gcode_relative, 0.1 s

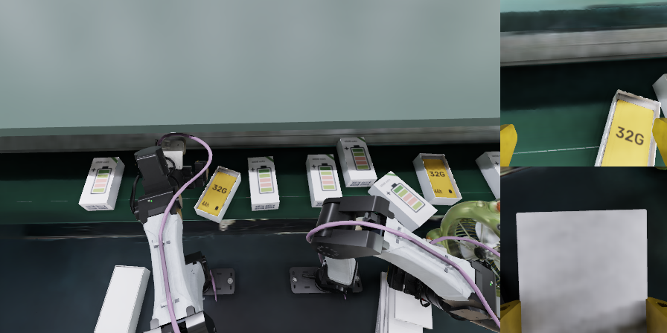R -19 -378 117, 35 -17 -92, -30 -95 6, 77. L 273 218 217, 80 -4 -59, -4 -100 2, 94. Camera -138 28 849, 54 0 -84, -2 -100 -1

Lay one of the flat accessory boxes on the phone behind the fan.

T1 G91 G1 X7.9 Y-1.0 Z2.0 A-0.4 B0.2 C0.7 S36.5
